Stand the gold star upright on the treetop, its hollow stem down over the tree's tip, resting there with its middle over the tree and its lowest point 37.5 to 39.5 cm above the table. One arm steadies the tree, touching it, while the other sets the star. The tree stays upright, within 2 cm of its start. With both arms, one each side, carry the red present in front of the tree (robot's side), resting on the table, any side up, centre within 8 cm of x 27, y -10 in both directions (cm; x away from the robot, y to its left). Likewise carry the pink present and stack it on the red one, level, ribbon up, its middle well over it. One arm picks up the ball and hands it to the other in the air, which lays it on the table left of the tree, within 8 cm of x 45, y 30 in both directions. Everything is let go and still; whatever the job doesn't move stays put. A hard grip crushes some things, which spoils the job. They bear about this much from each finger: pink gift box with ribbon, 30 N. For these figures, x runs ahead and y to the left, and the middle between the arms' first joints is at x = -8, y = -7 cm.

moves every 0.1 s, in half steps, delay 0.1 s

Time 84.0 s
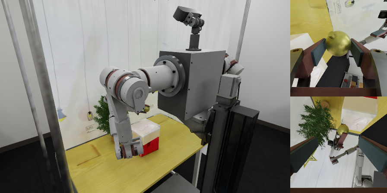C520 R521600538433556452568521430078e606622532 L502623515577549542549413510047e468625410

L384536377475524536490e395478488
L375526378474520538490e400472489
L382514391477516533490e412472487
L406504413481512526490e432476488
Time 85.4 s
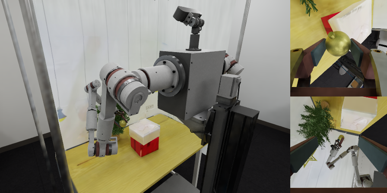C520 R521600538433556452568521430078e606622532 L463635485555582516578443525047e443619406

L403596529488466521490e503506487
L384608520484464528490e504506485
L374614504483466533490e505506488
L367612488483470536490e506506487
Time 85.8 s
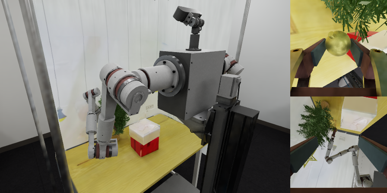C520 R521600538433556452568521430078e606622532 L438658490531593519578464551047e443620403

L370602472482476534490e505506488
L382586464483482533490e503504490
L399568462486486530490e503504490
L423548467488490524490e502502491
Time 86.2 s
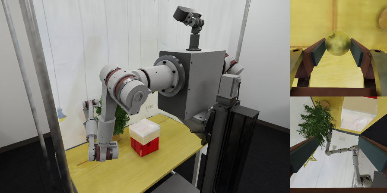C520 R521600538433556452568521430078e606622532 L411677484504599510575490566047e444621401

L458526478493494512490e501502496
L486508491e500500500
hold
hold
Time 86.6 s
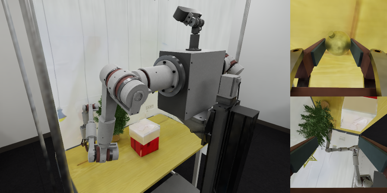C520 R521600538433556452568521430078e606622532 L406680481498600507573497568047e445621400

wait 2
L500516500e501502498
L500542500e505504494
L501546498e506504492
L501522496e503502497
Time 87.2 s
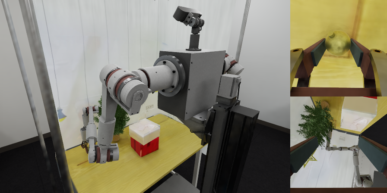C520 R521600538433556452568521430078e606622532 L406686481498600507573496568047e445622399

L500504497
hold
hold
hold
L500500500500502500531
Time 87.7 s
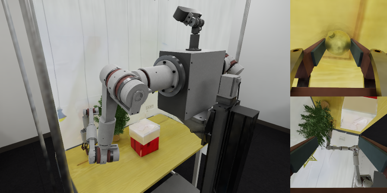C520 R521600538433556452568521430078e606622532 L406687481498600507573497568047e445622399

L500500500500502500531
L500502500500500500524
L500500500500500500506
hold
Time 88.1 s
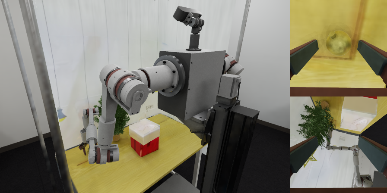C520 R521600538433556452568521430078e606622532 L406687481498600507574497568077e445622399

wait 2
L501476498
L501450498
L500422500
L500402500
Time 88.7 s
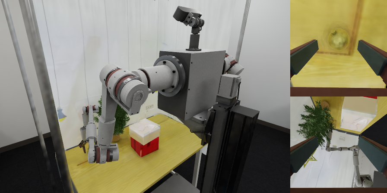C520 R521600538433556452568521430078e606622532 L406678480499600506574497567077e444621400

L499418502
L497436503
L500442500
L499442502
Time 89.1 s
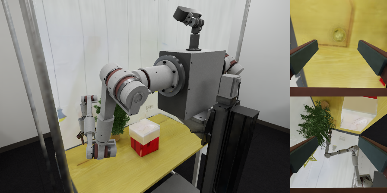C520 R521600538433556452568521430078e606622532 L406662479498600506574497567077e441618403

L499466502
L499492502
hold
hold
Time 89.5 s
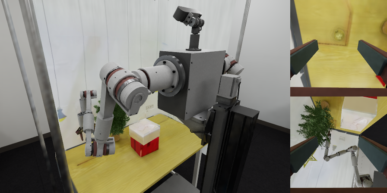C520 R521600538433556452568521430078e606622532 L405657480498600506574497567077e440617405

hold
hold
hold
hold
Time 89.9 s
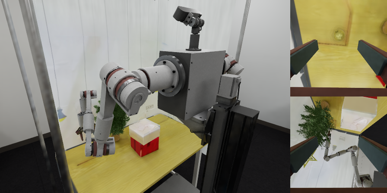C520 R521600538433556452568521430078e606622532 L405657480498600506574497567077e440617405

hold
hold
hold
hold
